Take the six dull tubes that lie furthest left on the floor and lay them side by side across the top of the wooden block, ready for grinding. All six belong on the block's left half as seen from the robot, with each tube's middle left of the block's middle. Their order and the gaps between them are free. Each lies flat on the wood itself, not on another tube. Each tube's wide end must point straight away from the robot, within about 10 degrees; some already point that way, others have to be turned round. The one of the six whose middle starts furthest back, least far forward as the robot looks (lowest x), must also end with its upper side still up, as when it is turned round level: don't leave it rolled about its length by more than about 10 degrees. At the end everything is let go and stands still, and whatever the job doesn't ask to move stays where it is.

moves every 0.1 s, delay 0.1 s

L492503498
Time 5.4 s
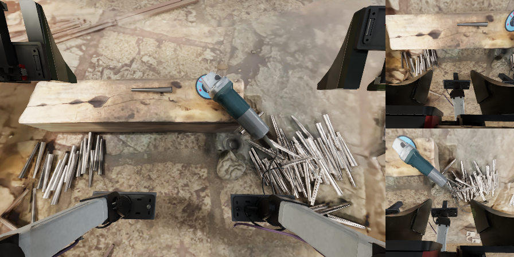C574 R570563290503588547600499496087 L430563295501588547600500499087

L484507495
L466516489500496500500
L454520484502495500500
L443523479505490501500
L438523478508486502500
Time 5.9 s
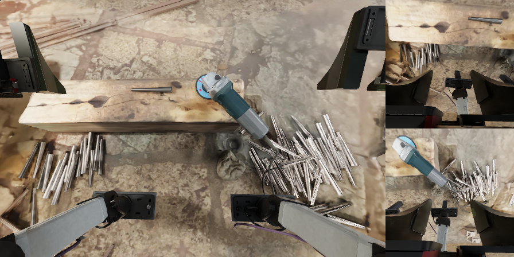C574 R570563290503588547600499496087 L415573289496591542599499513087

L436525479509481503500
L434526481509477504500
L433527481509472506500
L432527480510469507500
L430528478509465508500
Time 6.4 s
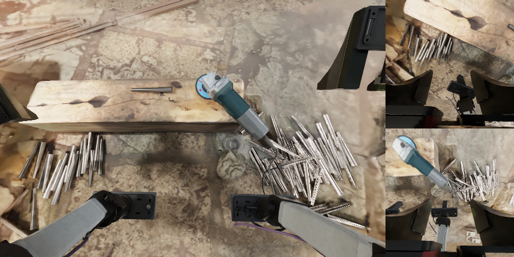C574 R570563290503588547600499496087 L389589277481590540588498548087

L428528476508462509500
L426530475507461509500
L425536473505461508500
L425541470504465507500
L426541468503468508500
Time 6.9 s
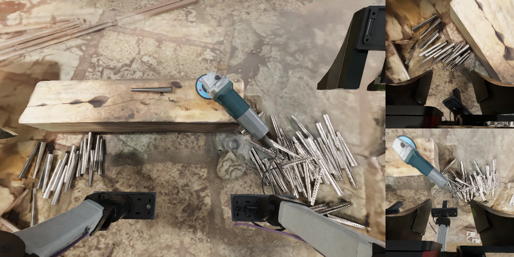C574 R570563290503588547600499496087 L364604264460587529556498583087

L431538468503475508500
L436535470502481508500
L449526477502488507500
L461518483501493506500
L475506492501497506500
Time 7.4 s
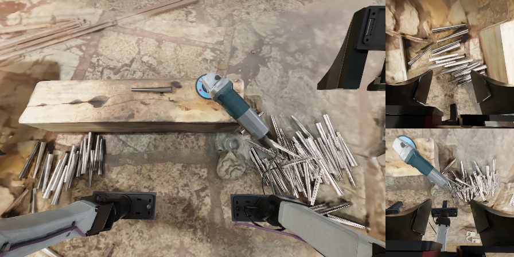C574 R570563290503588547600499496087 L344620253451585519534499594087

L483498497501499505500
L488495500501500504500
L491496500500500503500
L492497499
L492497499
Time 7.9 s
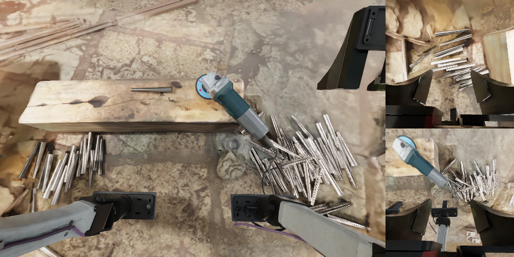C574 R570563290503588547600499496087 L341621252449584519534499594087

L492497499
L494497499
L495496500
L497497500
L499498500
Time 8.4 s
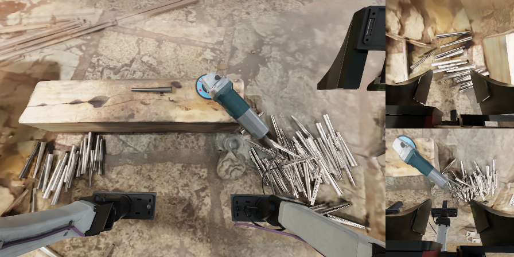C574 R570563290503588547600499496087 L339620252448583519533499594087

hold
hold
hold
L500502493500494500500
L499504487500488499500
L497513475500474497500
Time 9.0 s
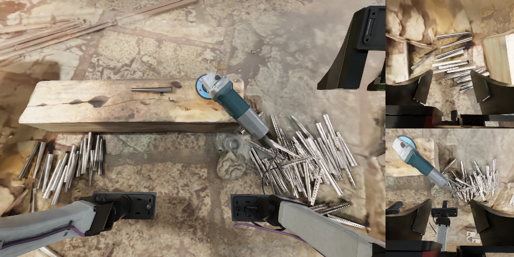C574 R570563290503588547600499496087 L339620251447583518532500595087

L497522467500462495500
L497530461501450493492
L498532459501443493492
L498529459502438494478
L500527460502436494483
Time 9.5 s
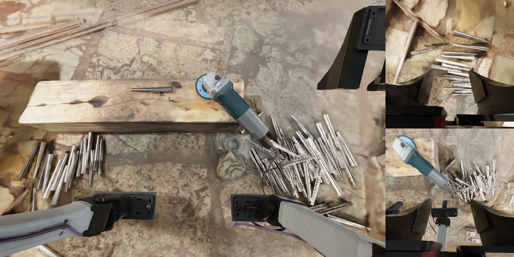C574 R570563290503588547600499496087 L335629239450586491480499598074

L506528460503435492473
L511531460504434491483
L516533460505434490482
L519533461505434490492
L522535462506434490495
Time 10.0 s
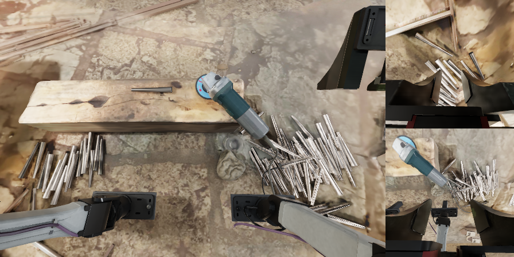C574 R570563290503588547600499496087 L329640225471590468418494557040

L523536463506434490500
L525537465506439491500
L525537468505443491500
L527535480504458491500
L525534491504470491500
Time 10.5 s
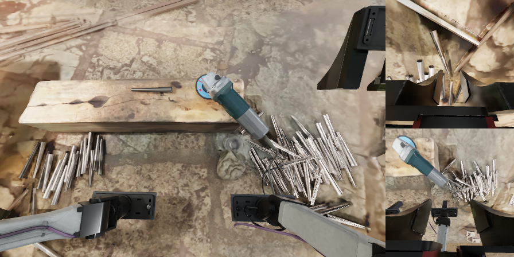C574 R570563290503588547600499496087 L328653210496593465401493490040

L525528501503483491500
L523523505503490492500
L521515506502494492500
L520510506502495493500
L520509506501496493500
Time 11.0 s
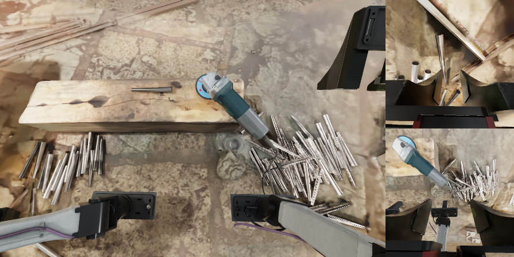C574 R570563290503588547600499496087 L329659208502594466403494478040

L520509505501497493500
L520509505502497492500
L520509505502497492500
L520509505501498492500
L519507504501498493500
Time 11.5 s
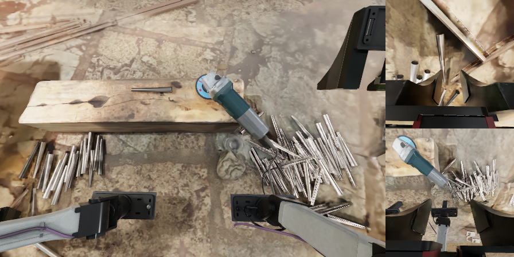C574 R570563290503588547600499496087 L330660209503594467403495476040

L516504503501499494500
L512502502501500495500
L506500502
L503500501
hold
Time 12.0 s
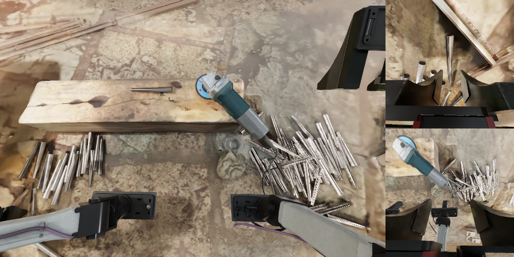C574 R570563290503588547600499496087 L334661209509594468403501475040

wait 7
L498499500
hold
L498507500500500501508
L498514500500500501508
L498524500500500501505
L496531500
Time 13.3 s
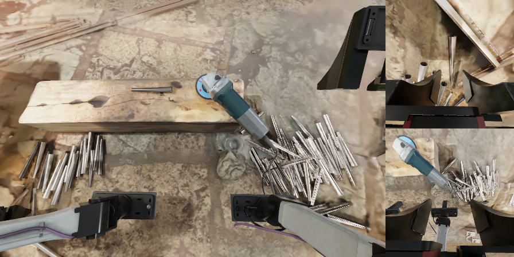C574 R570563290503588547600499496087 L336664209512594468403504475047

L493529500499500503500
L492524500499500504500
L490516499499500505500
L489511499499500506500
L490506498499500506500
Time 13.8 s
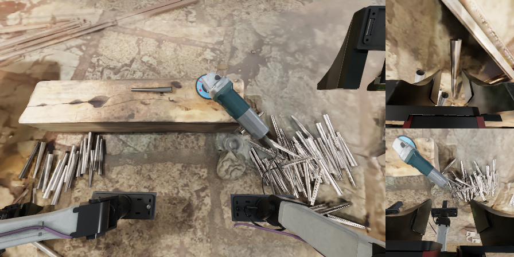C574 R570563290503588547600499496087 L337673210513594468403505475047

L491504498499500505500
L493503499499500504500
L493503499499500504500
L493503499499500504500
L493503499499500504500
L493503499499500504500
L494503499500500504500
L495503499
L495503499
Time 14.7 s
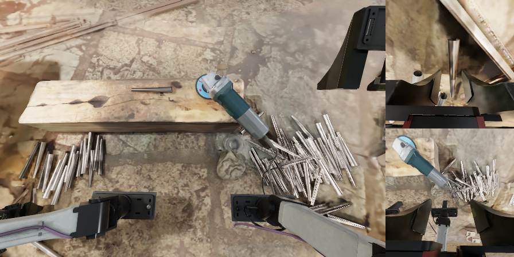C574 R570563290503588547600499496087 L336673210512594468403504475047

L495503499
L495503499
L495503499
L495503499
L495503499
L495503499
L495503499
L495503499
L495502499500500503460
L495502499500500503460
L499502500500500501469
L503501500500500499486
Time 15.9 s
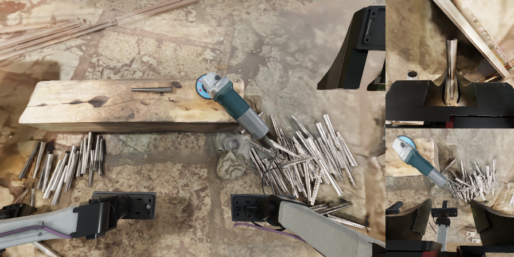C574 R570563290503588547600499496087 L334674209508594467403499475015

L503501500500500499486
L504501500500500499486
L502498500
L501495500
L501486500
L500478500
L501467500
L502457500
L503449500
L501443500
L501451500
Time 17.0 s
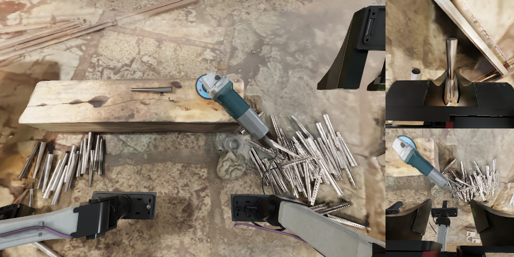C574 R570563290503588547600499496087 L334668209508594467403500475015

L503462500
L504471500
L504474500
L502474500
L501474500
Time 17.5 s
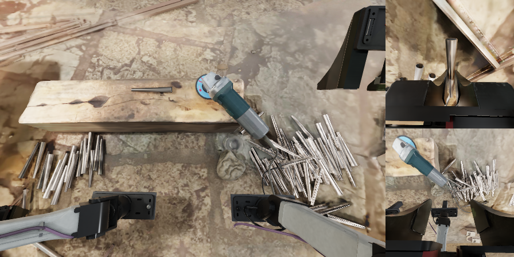C574 R570563290503588547600499496087 L334665209509594467403500475015

L500476500
L499481500
L499489500
L499497500
hold
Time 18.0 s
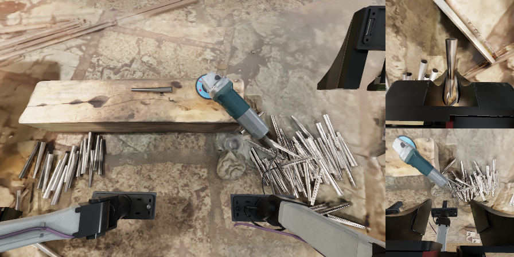C574 R570563290503588547600499496087 L335659209509594467403501475015

L498501500
L498501500
L498502500
L499502500
L500502500
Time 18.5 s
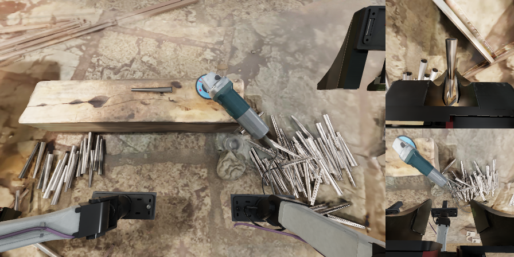C574 R570563290503588547600499496087 L334658209509594467403500475015

L500503500
L500503500
L500503500
L500502500
L502494501500504500490
L504485502500507500490
L512466510500518499490
L521448517500528500490
L532438531500540500490
L539439541499548500490
L545452550499554500490
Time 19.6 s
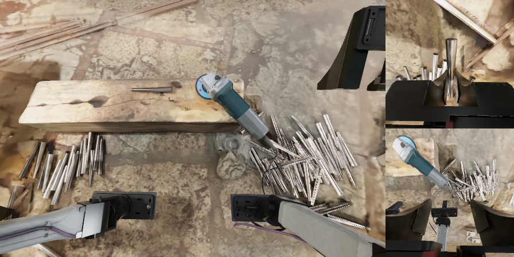C574 R570563290503588547600499496087 L343640218498594467400500508015

L546464554499557500490
L543473554500559501490
L539478554500559502490
L537482555501560503490
L536485556501560503490
